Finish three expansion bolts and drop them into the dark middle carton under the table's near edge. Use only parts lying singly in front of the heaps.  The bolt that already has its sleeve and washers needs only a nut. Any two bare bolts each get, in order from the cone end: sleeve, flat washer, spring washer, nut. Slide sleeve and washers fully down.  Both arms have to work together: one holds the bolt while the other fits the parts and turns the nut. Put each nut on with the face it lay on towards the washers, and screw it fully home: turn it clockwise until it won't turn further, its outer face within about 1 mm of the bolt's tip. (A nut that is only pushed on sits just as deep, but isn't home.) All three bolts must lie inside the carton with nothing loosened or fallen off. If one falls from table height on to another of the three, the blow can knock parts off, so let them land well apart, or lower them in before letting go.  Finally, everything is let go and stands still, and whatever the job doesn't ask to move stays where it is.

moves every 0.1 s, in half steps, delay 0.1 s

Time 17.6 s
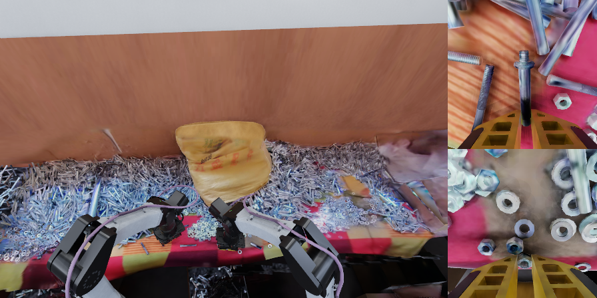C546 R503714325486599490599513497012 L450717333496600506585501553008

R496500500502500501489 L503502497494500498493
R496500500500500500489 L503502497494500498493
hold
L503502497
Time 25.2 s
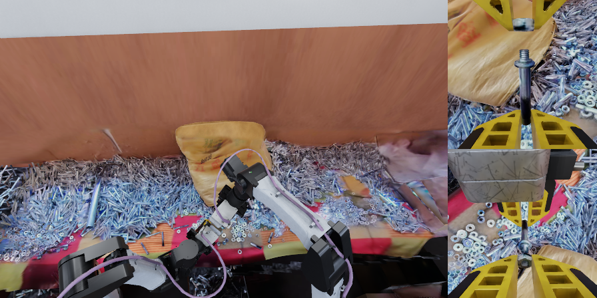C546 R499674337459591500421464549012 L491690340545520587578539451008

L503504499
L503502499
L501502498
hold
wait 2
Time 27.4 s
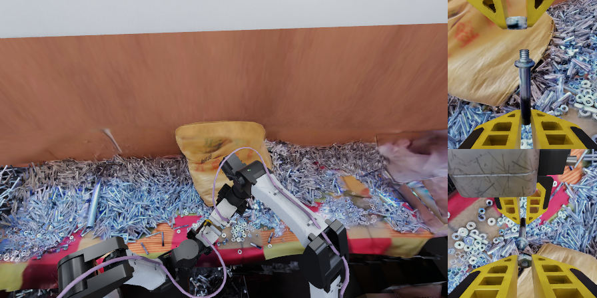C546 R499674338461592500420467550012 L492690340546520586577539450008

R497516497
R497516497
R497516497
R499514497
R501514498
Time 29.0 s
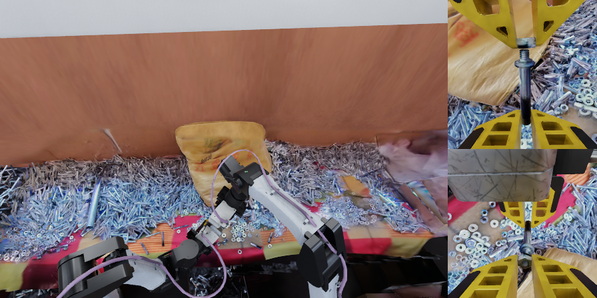C546 R499678338463593498419469550012 L492691339546521586577540450008

R496504498
hold
hold
hold
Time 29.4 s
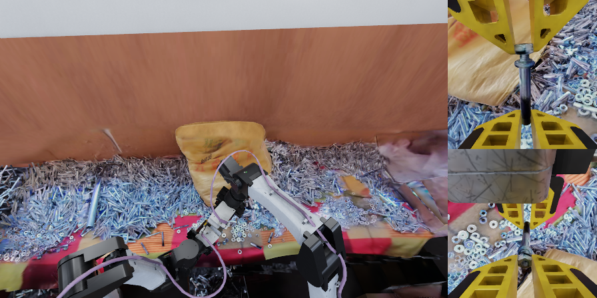C546 R499678338463593498419469549012 L492691339546521586577539449008

hold
R496504498501502509490
R494510499499502517490
R494506499501502518490 L500496500
R491490501485538515490 L501482503506500492493
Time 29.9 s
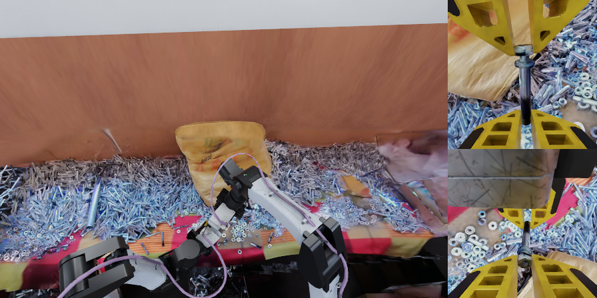C546 R498681338461592498419467549012 L491693339545524586575541448008

R492482499466572509490 L503476503507500490493
R496484498449602507490 L503476503507500490493
R496486498441618505490 L504478502506500492493
R496486498437626504490 L504480502506500492493
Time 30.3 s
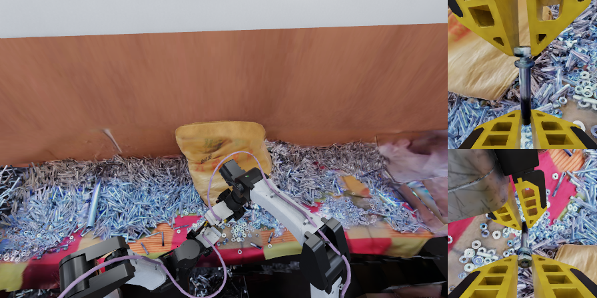C546 R498681338459591498440475576012 L491693339545524586575541449008

R498488499436628503490 L504484502503500493493
R498490499434630502490 L504486502502500494493
R500492500432632501490 L504490502
R500494500449598502490 L504490502
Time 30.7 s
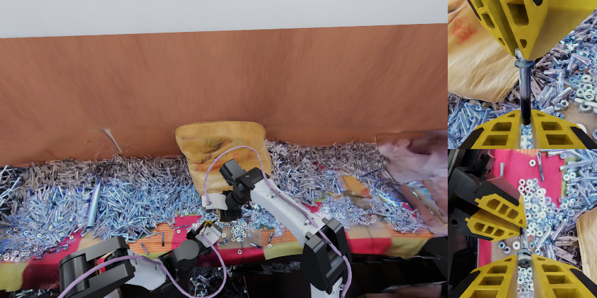C546 R497680338459591496495502600012 L491692339545522586576541449008

R500494500468562504490 L504490502
R500494500483534504490 L504492502
R499494502490520502490 L504492502
R499494502494514504490 L504492502
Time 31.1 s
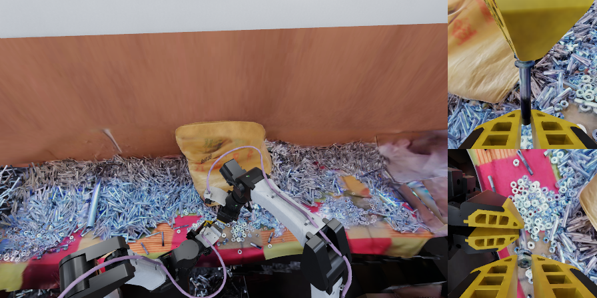C546 R496680339459591495524516596012 L491692339546522586576541449008

R499494502496510505490 L502492501
R499494502498506504490 L502492501
R497494501 L502492501
R497496501 L502494501
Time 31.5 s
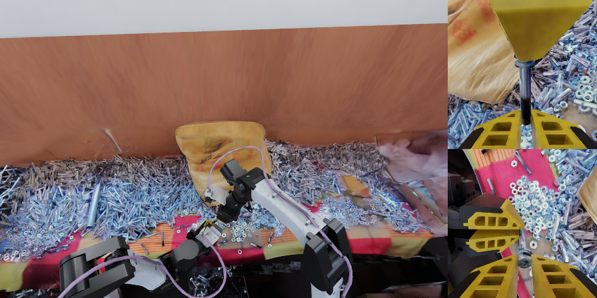C546 R497679339458591495529519594012 L492692339546522586576541449008

R497498501 L499496502
R497498501 L499496502
L499496502
L502496501
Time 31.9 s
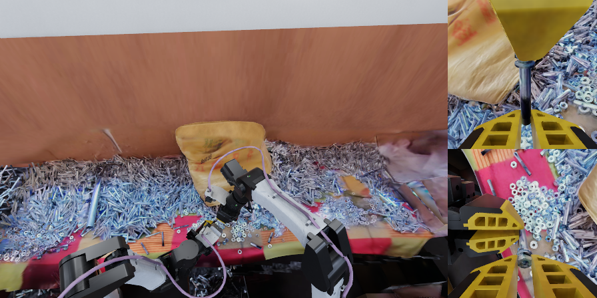C546 R497679339458590495530519594012 L492692339546521586576540449008

L499496502
L499496502
L499496502
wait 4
R502500501
R502498501
R502498501477542499490
R502498501455584498490
R502498501436620497490
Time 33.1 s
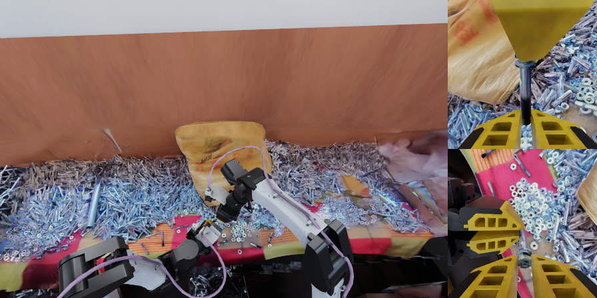C546 R496679339457590495535521591012 L491691339546521587577540450008

R502498501424644496490
R501498503417656495490
R500498504415662494490
R500498504414666493490
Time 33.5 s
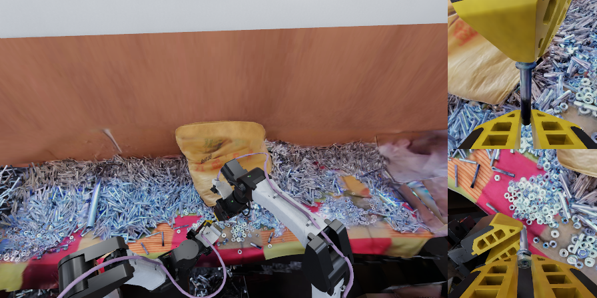C546 R497679339456589493577542548011 L492691339546521586577539449008

R500498504412672493490
R502498505433632495490
R502498505452594495490
R504498506471560496490
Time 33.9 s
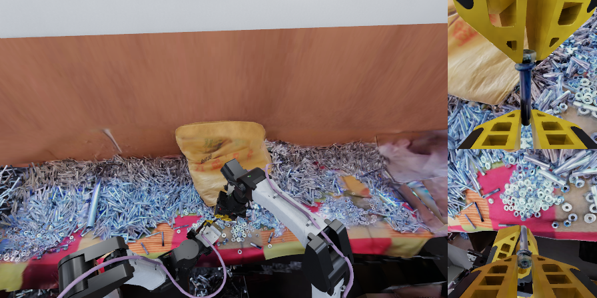C546 R497679340454588493588544480012 L492691339546521586577539449008

R504498506484538497490
R504498506490526498490
R504500506493520497490
R504500506494516498490
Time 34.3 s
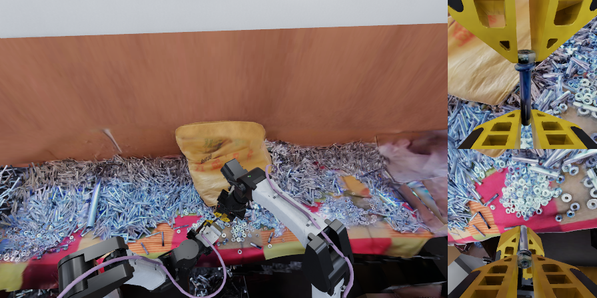C546 R497679340453588493583541463012 L492691339546521586577539449008

R504500506497512497490
R504500506499508497490
R504500506
R502500505
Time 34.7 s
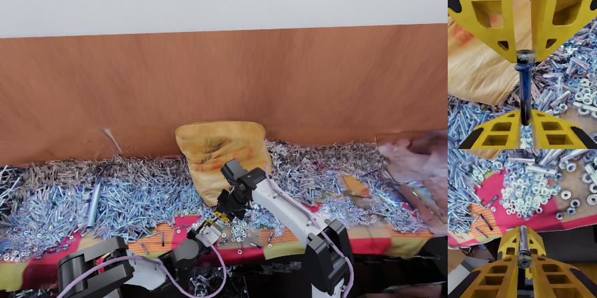C546 R498679340453588493581540458012 L492691339546521586577539449008

R503500503
hold
R501500503
R501500503
hold
R503500503
hold
R503498503501498498514
R504498502501498498510
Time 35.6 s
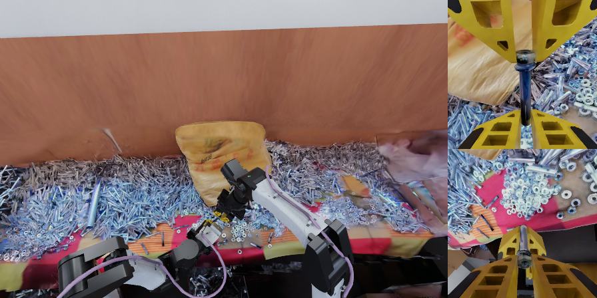C546 R497679340453588493581540457012 L492691340546521586577540450008

R502498501501498498508 L501504498
R501500494 L493532495493500512493
R503502488514462497500 L490550493488500517493
R505502489533426499500 L488550493488500517493
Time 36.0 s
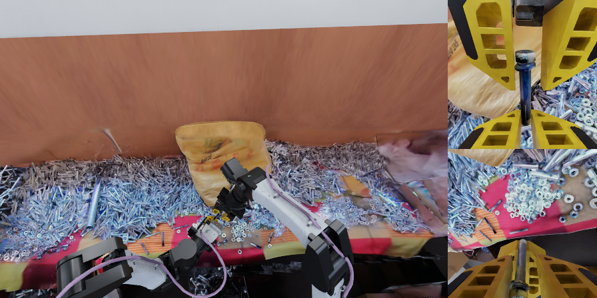C546 R497679342453588496581541458022 L493684340547512587580536451008

R507502490550394500500 L490550493488500517493
R506502487557378498500 L487550494488500517493
R504502485561368500500 L487548494488500517493
R504502485564364499500 L488542497491498516493
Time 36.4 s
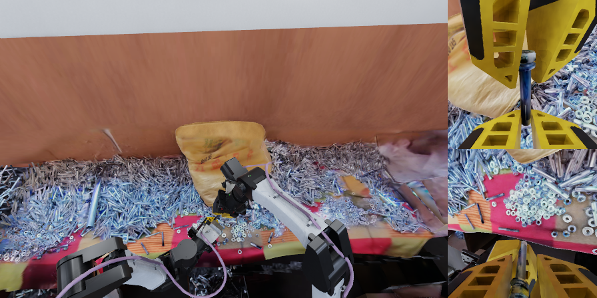C546 R496678342454589497589546504022 L493686340548514587579537450008

R506502485564362499500 L490534498493498512493
R504502485564362499500 L494520499495498507493
R504502486564362499500 L497510501
R504502486565362500500
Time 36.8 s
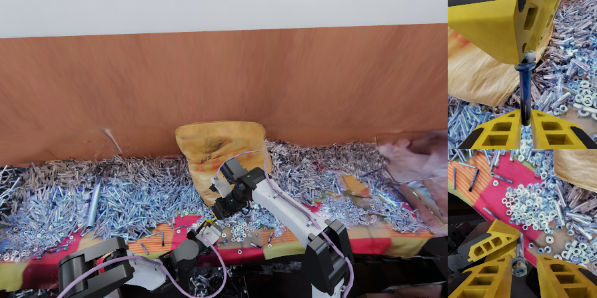C546 R496678341456590498566534567022 L492691339546521586577540450008

R503502488565362500500 L501496503
R505500489565362500500 L501492503
R507500490546396500500 L502490501
R507500490528432501500 L504490500
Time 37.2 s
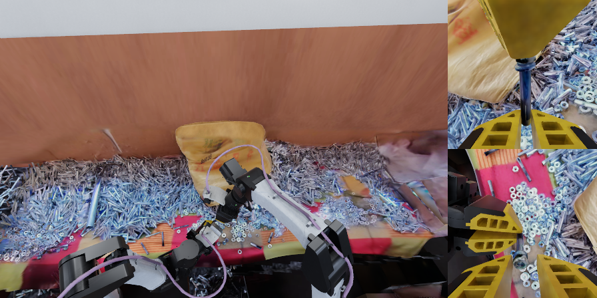C546 R496678339457590499514508599022 L491692340545522587577540450008

R504500491513460501500 L505490498
R502500490504476502500 L505490498
R502498490499484502500 L505490498
R502498490497488503500 L505492498
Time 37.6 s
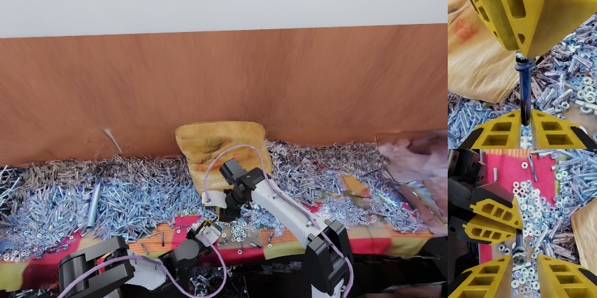C546 R496678339458591500495498600022 L491692340545521587577540450008

R500498489497492503500 L505494498
R498498490496494505500 L505496498
R493496491496496505500 L503498499
R492496492496498505500
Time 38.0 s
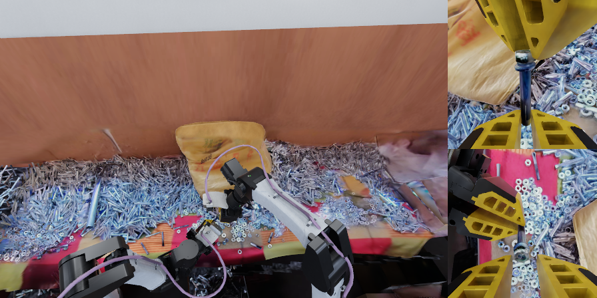C546 R497679339459591498491498600022 L491691340545520587578539450008

R495498496
R496498498
hold
hold
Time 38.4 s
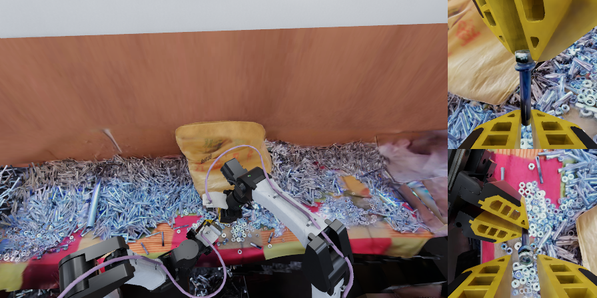C546 R497678338457590496490499599022 L491691340545520587578539451008

hold
hold
R499500502500502500478
R499500502500502500478
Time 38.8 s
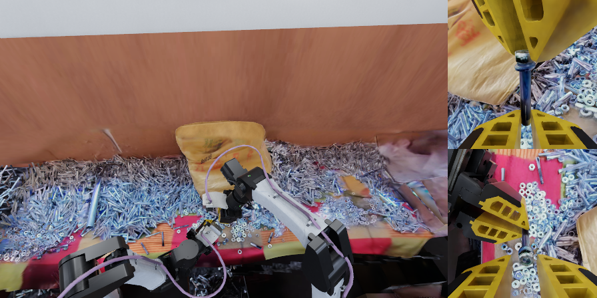C546 R497678338457590496490499599017 L491691340545520587577539450008

R500500500500502500489
R500500500500500500489
R500500500500500500489
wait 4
R500500500477542499490
R500500500456584496490
R498500499436620497490
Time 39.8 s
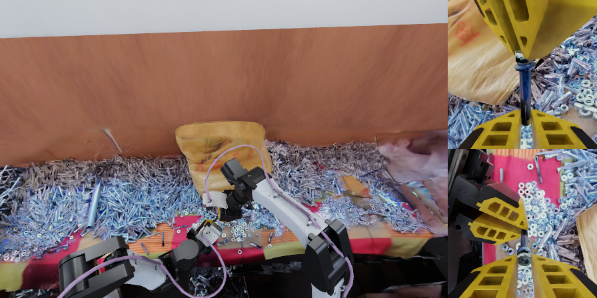C546 R497678338457590496497503600012 L492691339546521586577539450008

R497500501425642496490
R497500501421654497490
R497500503417658495490
R497500503415664494490
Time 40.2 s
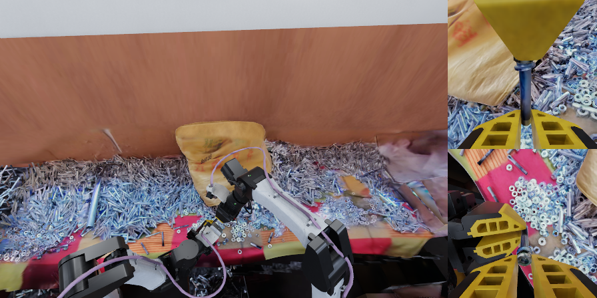C546 R497678339457590494552531579012 L492691339547521586577539449008

R497500503415666496490
R497500503436626497490
R498500504458586497490
R498502504475552498490
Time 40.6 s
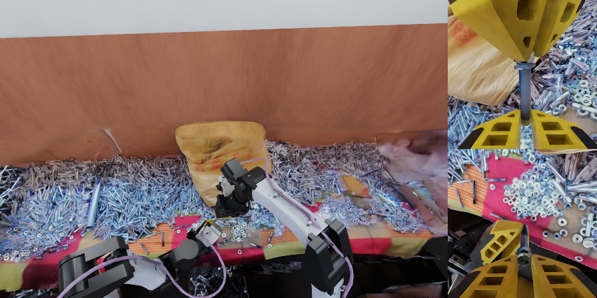C546 R497678340455589492587545520012 L492691339547521586577539449008

R498502504486532498490
R498502504492520499490
R498502504496514498490
R498502504496510498490
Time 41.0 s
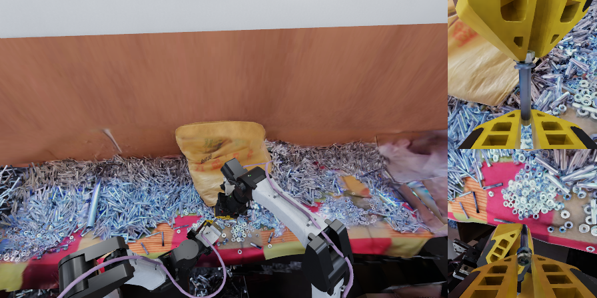C546 R497678340455589492589546504012 L492691339547521586577539449008

R500502504499508497490
R500502504
R500502504
R502502505
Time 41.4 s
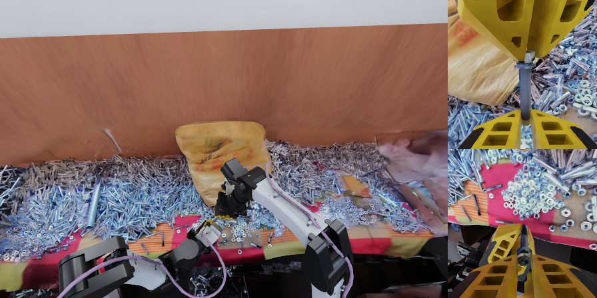C546 R497678340455589493589546500012 L492691339546521586577539449008

R502502505
R503502503
R503502503503500499514
R503502503503500499512
R501502503503498499510
